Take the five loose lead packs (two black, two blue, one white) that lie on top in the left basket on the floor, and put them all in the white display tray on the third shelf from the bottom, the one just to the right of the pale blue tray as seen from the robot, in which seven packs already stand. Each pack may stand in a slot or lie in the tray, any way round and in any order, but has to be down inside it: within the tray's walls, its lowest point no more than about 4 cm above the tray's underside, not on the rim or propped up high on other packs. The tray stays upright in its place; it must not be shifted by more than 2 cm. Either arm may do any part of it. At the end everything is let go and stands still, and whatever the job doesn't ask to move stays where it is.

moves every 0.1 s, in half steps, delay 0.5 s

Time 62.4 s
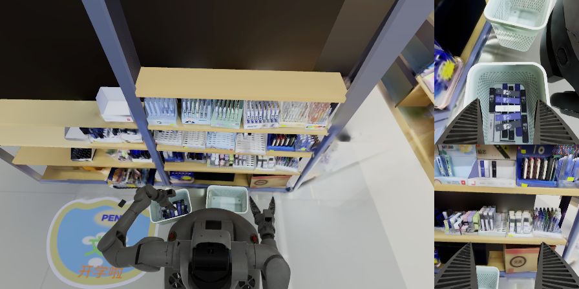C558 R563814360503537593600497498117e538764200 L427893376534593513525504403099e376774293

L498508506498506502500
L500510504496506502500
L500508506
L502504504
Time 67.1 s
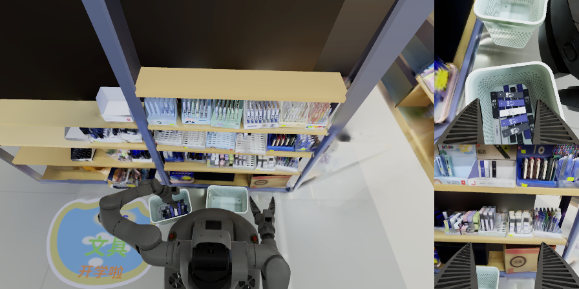C558 R563814360503537593600497498117e538764200 L430897381532595506514502401099e382747329

L496502496
L498502496
hold
Le504494508
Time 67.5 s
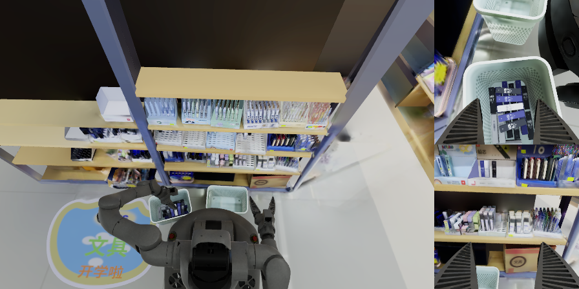C558 R563814360503537593600497498117e538764200 L428898379531595506515501401099e382746329

Le504494508
L503494510
L502498504
L498504496
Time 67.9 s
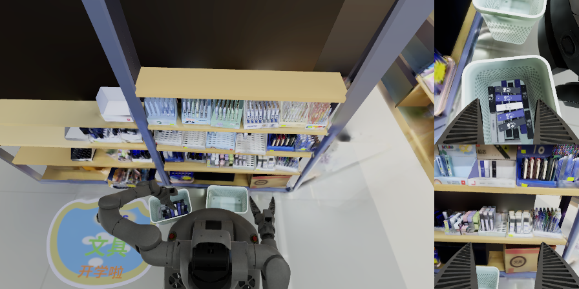C558 R563814360503537593600497498117e538764200 L427899378531595505515501401099e382746329

L498502496
hold
hold
hold
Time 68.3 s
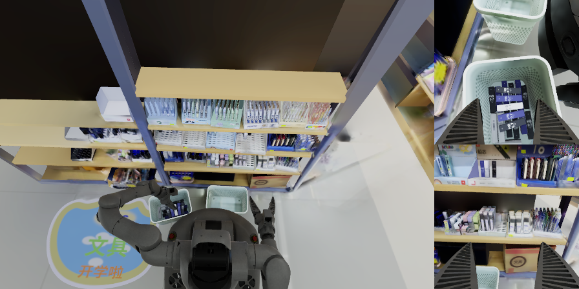C558 R563814360503537593600497498117e538764200 L427898379531595506516501401099e382745329

hold
L506510500
L512520499
L522538497500502500500
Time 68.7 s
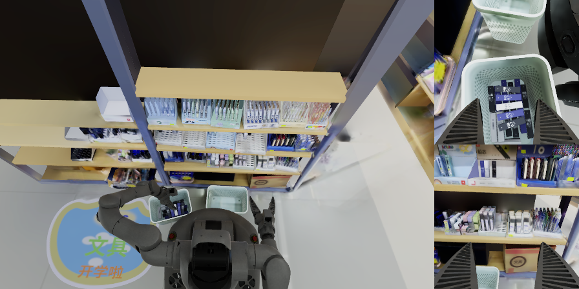C558 R563814360503537593600497498117e538764200 L427899378531595505515501401099e382745329

L530550498500504500500
L532558498
L528560497498504500500
L522562495
L518556495
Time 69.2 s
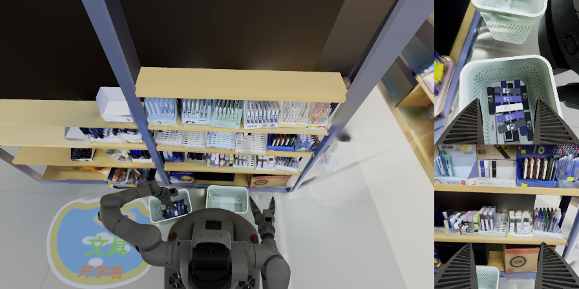C558 R563814360503537593600497498117e538764200 L428901378531595505515501401099e384747331

L512542495
L508534496
L506530500
L504526498
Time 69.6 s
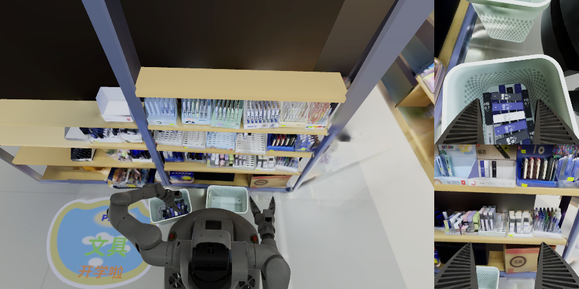C558 R563814360503537593600497498117e538764200 L433912378531595505513500401099e390755335

L504520500
L502516500
L502514500
L502512500
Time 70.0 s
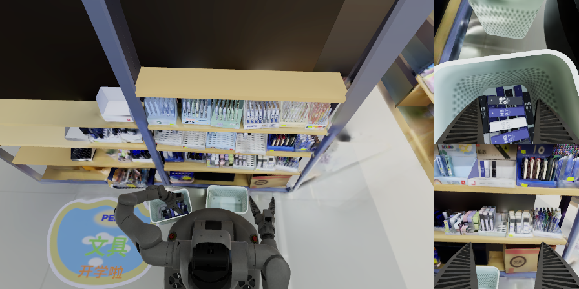C558 R563814360503537593600497498117e538764200 L435920378531595504513500401099e396762337

L502512500
L502512498
L502510498
L502506500
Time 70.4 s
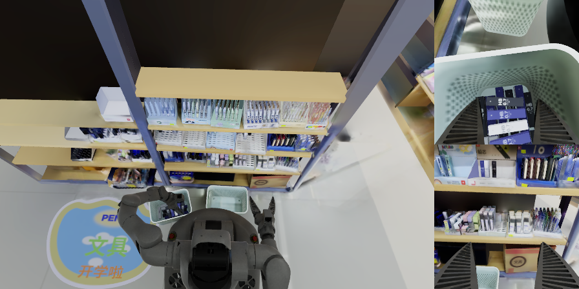C558 R563814360503537593600497498117e538764200 L435924378531595504513500401099e399765337

hold
hold
hold
hold
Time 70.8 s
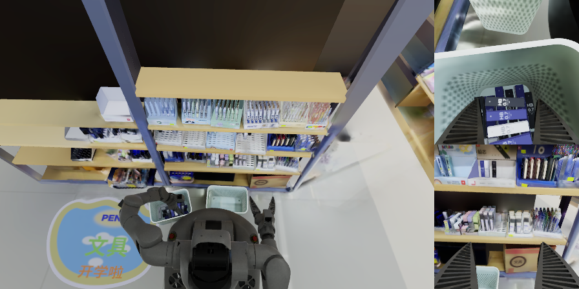C558 R563814360503537593600497498117e538764200 L435926378531595504513500401099e400767337

hold
hold
L502508504500502500500
L502516508
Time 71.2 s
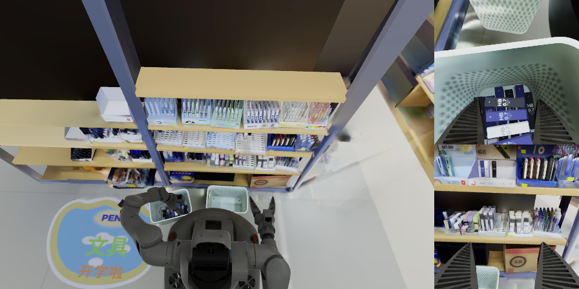C558 R563814360503537593600497498117e538764200 L435927378531595504513500401099e402768337

L504526508500504500500
L504532506
L504532500
L504528496
L502522494
L502518496
L502514498
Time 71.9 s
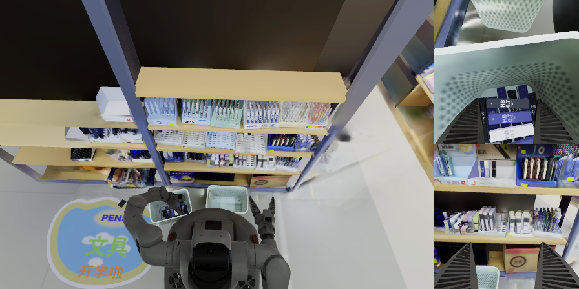C558 R563814360503537593600497498117e538764200 L436930380531595504512500401099e406772338

L502510498
L502504498500502500460
L502502498500502500460
L500500500500500500476
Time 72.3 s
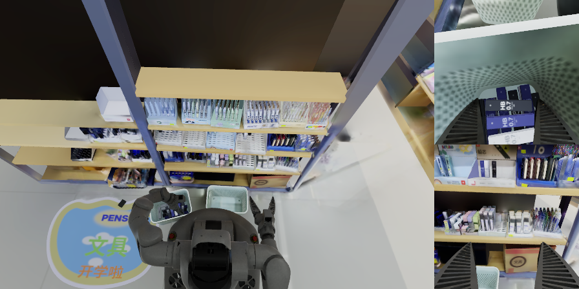C558 R563814360503537593600497498117e538764200 L436935380531595504511500401099e412778337

L498500498500500502476
L498500498500500502476
L494492500
L494482500
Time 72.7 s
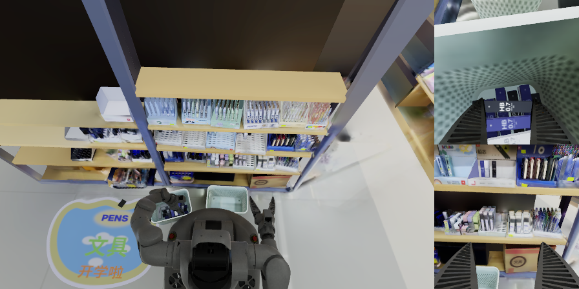C558 R563814360503537593600497498117e538764200 L436936380531595503510500401084e414780336

L496456502
L494434502
L492410506
L490396509
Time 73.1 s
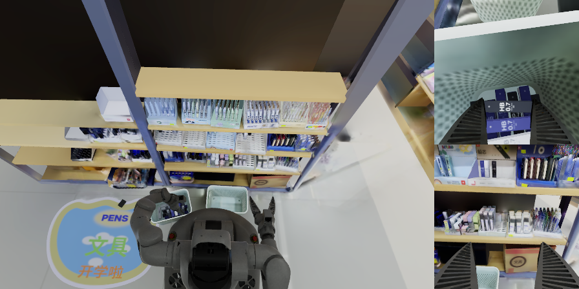C558 R563814360503537593600497498117e538764200 L437936380531595504511500401084e414779337

L493392510
L493396510
L492414508
L494428506
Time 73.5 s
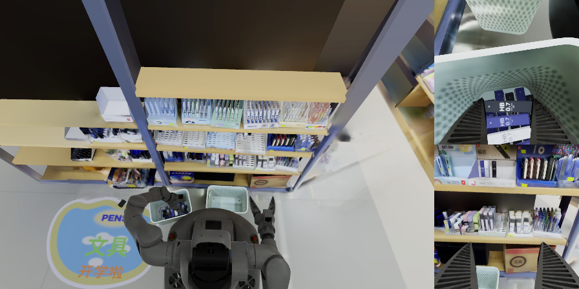C558 R563814360503537593600497498117e538764200 L437927379531595503510499401084e403769338

L496452502
L496470502
L496488498
L498496496
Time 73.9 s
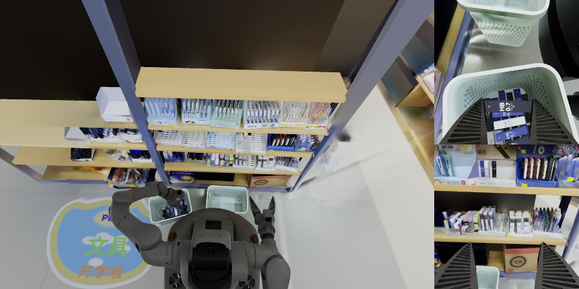C558 R563814360503537593600497498117e538764200 L437908379531595503510500401084e391753336

L498498494
L498500496
L498500496
L498500496
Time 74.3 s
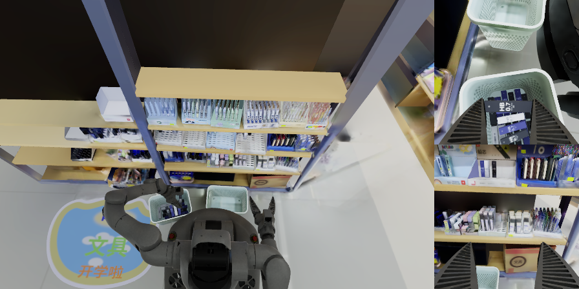C558 R563814360503537593600497498117e538764200 L436899381531595504511500401084e387747334

hold
hold
hold
L510490501502498498490
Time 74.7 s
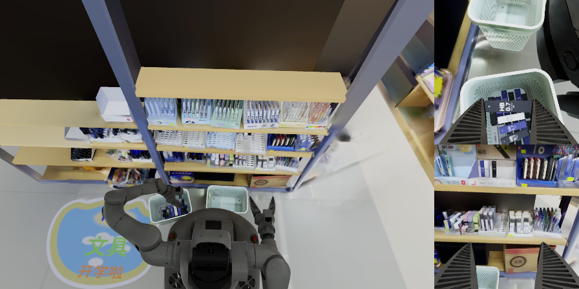C558 R563814360503537593600497498117e538764200 L436899380531595504511500401084e386746334

L518482503504496496490
L540458508506488494490
L561438513508482492490
L575420520509480487490
L579416520509478487490
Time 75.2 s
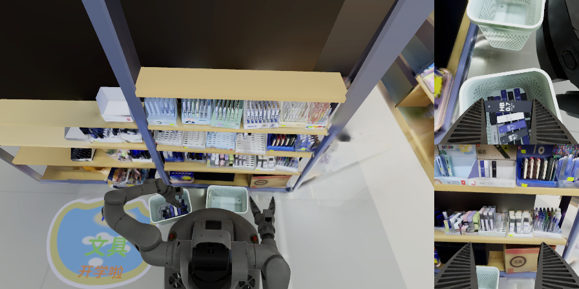C558 R563814360503537593600497498117e538764200 L436899380531595504511500401084e386746334

L581414520509478487490
L581414516509478487490
L581414516511478487490
L581414516511478489490
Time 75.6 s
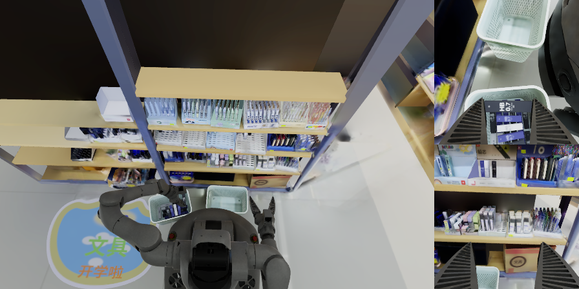C558 R563814360503537593600497498117e538764200 L445890381535593510519504402084e383742331

L581416514509478489490
L583416514509480487490
L585416513509480487490
L585416513511480487490
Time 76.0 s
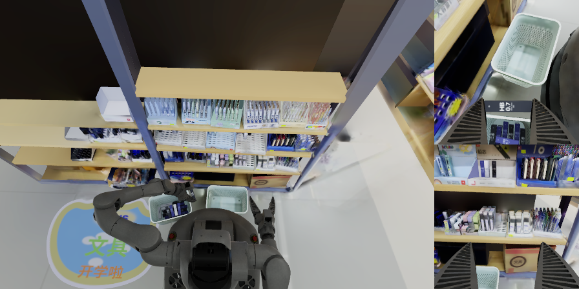C558 R563814360503537593600497498117e538764200 L462873385540589523535508407084e380738328

L587416513511480487490
L591414513509480487490
L593412513509480485490
L595410515511480485490
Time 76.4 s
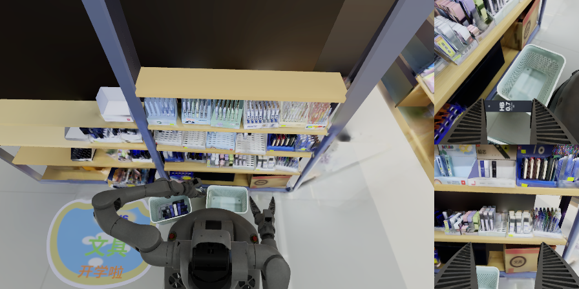C558 R563814360503537593600497498117e538764200 L478856388542583536551511415084e380735328

L593410513511480485490
L595412511511480485490
L595414511509480485490
L597414507509480485490e672314573
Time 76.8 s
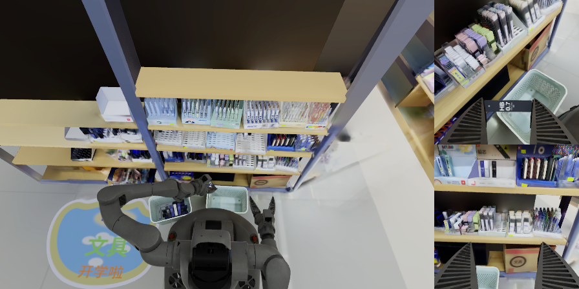C558 R563814360503537593600497498117e538764200 L493840391542577548565512425084e385735334

L596388529515478485490e728248538
L597364549523474485490e746262491
L599360553525472485490e738308451
L602368541523474487490e704362427
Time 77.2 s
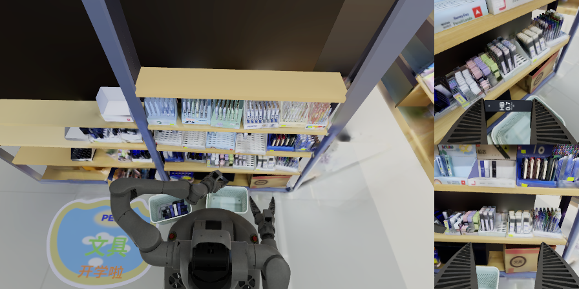C558 R563814360503537593600497498117e538764200 L510824394540570559576511436084e397731343

L601386525519480487490
L595404517515482487490
L575422514511482489490e598462431
L565432511510486491490e581470434
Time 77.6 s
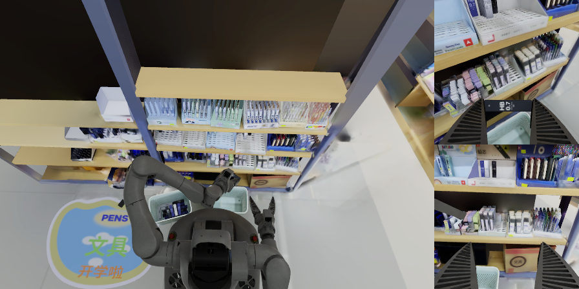C558 R563814360503537593600497498117e538764200 L525810395535565567586506449084e430702350

L549450509508492494490
L532466506506494494490
L512484503502496496490e521494479
L506492502e515492483
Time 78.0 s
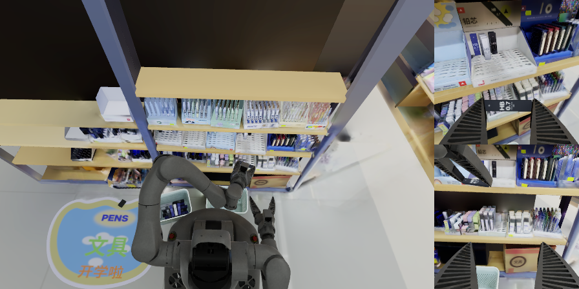C558 R563814360503537593600497498117e538764200 L543790400528555579593503464084e459684337

L504492504
L500496504
hold
hold
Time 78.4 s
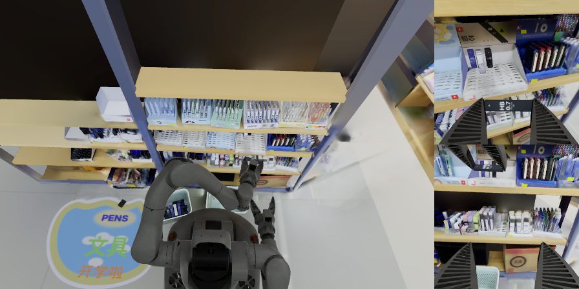C558 R563814360503537593600497498117e538764200 L551782401526551582595501469084e469680329

hold
hold
hold
hold
L503502510502498500490
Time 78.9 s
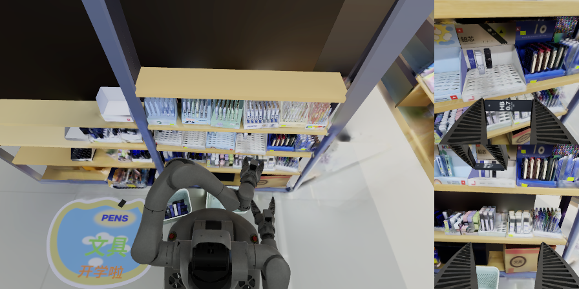C558 R563814360503537593600497498117e538764200 L551782401526550583595501470084e470679328

L503502522
L506506542504494500490
L509510556504494500490e524526507
L513514559504494500490
L513514559504494500490
L513514559504494500490
